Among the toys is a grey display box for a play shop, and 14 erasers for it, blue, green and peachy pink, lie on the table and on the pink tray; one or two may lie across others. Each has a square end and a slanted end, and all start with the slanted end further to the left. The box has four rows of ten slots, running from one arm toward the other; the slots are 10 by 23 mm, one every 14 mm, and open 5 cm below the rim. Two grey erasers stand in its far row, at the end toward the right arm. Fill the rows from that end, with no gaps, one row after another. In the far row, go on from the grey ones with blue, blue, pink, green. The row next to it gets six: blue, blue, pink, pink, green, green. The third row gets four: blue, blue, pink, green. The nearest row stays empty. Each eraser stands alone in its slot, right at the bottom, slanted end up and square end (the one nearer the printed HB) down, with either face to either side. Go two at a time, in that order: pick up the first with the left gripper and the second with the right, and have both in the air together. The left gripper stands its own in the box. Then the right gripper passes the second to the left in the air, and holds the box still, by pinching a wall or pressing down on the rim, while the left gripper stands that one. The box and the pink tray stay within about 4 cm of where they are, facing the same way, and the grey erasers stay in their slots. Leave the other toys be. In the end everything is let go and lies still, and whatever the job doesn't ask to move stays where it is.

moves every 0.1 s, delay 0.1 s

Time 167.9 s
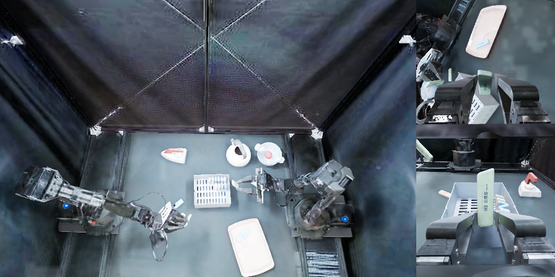C564 R532784329401516505495503400020 L480767286581557486554438557020

R500498504 L518497528485485495490
R499499502 L517498528485486495490
R500499501 L517497528484485494490
L518496529483485493490
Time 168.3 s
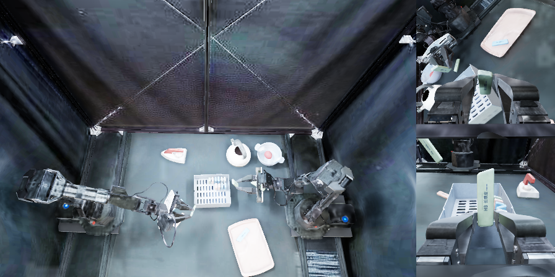C564 R532783329401515506494503400020 L485765297586550491538448576020

L518499530483485493490
L518500531483486494490
L519504533484486494490
L521504535486487494490
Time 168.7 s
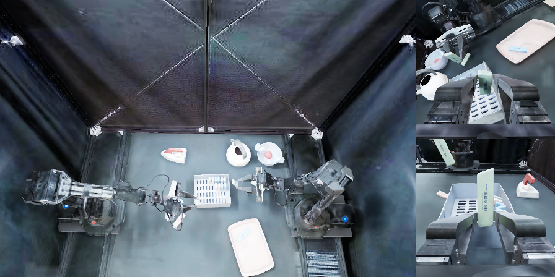C564 R532783330401515506494503400020 L490766308591542498519463591020

L518501524491491495490
L518503524492491496490
L521508527490491496490
L521507530490490496490
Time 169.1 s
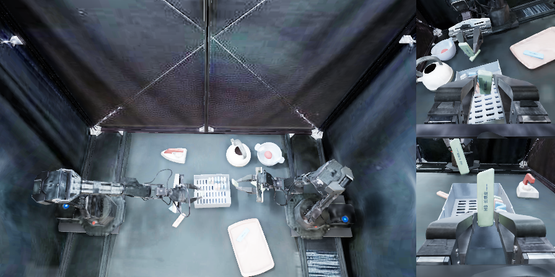C564 R532783330401515506494503400020 L495769317592539505506474596020

L520512527492491497490
L521517522494493499490
L519522515495496501490
L516521511497497502490
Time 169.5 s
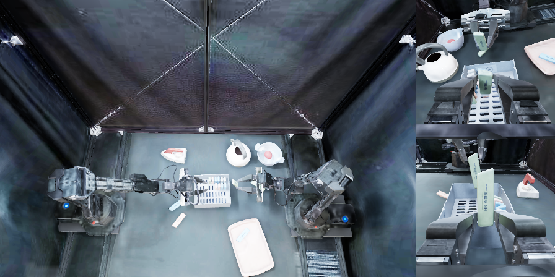C564 R532783330401515506494503400020 L500776326591540511496483598020

L513515506499499502490
L512511504499499502490
L511509504
L510509503500500501490
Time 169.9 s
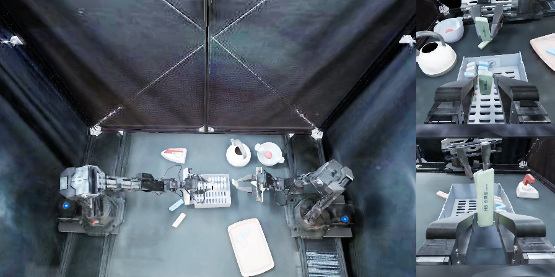C564 R532783330401515506494503400020 L503783328589544512494486599020

L509505503
L508503503
L508503503500500500490
L508503502
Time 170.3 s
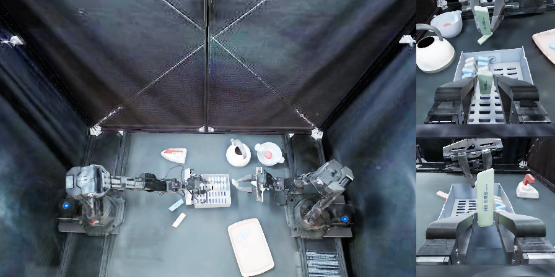C564 R532783330401515506494503400020 L504787329588546512494486599020

L508504502
L508503502500500500490
L507499502
L506497502
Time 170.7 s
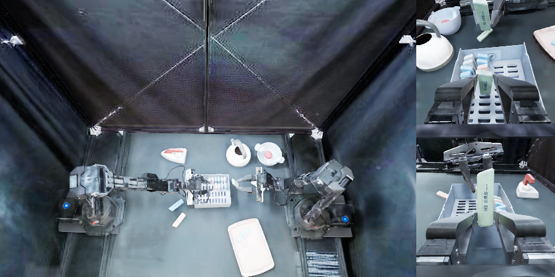C564 R532783330401515506494503400020 L505789329587547511495486599020

L506496502
L506496502
L506496501
L505496501
L504497501
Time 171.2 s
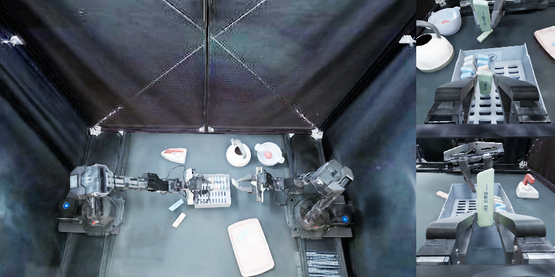C564 R532783330401515506494503400020 L505789329587547511495486599020

L502499501
hold
hold
L501498500
